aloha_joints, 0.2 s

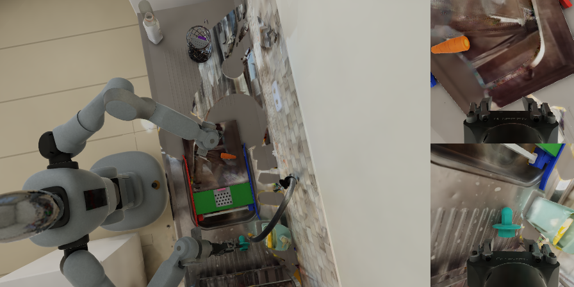R joints -16 30 -31 113 -56 -37 -72, 579 -354 74, 70 -30 -65, 71 33 62, 57. L joints 127 73 -59 -80 -38 11 55, 581 206 51, 15 19 -97, -86 50 -3, 58. Camera 537 16 1456, 3 9 -100, 98 -19 1
[2.209, 1.280, -1.028, -1.400, -0.657, 0.193, 0.959, 0.57, -0.271, 0.526, -0.550, 1.965, -0.979, -0.647, -1.254, 0.56]

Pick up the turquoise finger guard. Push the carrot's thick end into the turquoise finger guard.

[2.207, 1.271, -1.072, -1.437, -0.528, 0.114, 0.947, 0.43, -0.271, 0.526, -0.550, 1.965, -0.979, -0.647, -1.254, 0.57]
